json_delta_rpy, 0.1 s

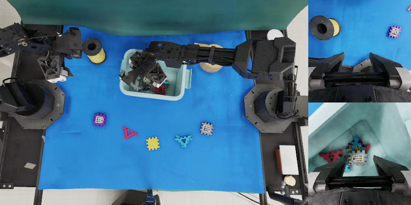R 112 44 52, -11 16 -98, 64 77 6, 60. L 103 297 184, 3 -20 -98, -99 -15 0, 60. Camera -158 20 819, 21 -2 -98, 1 -100 2

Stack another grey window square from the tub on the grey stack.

{"right": {"rotation": {"roll": 0.0, "pitch": -0.2, "yaw": -0.1}, "grip": 1.00}, "left": {"grip": 1.00}}
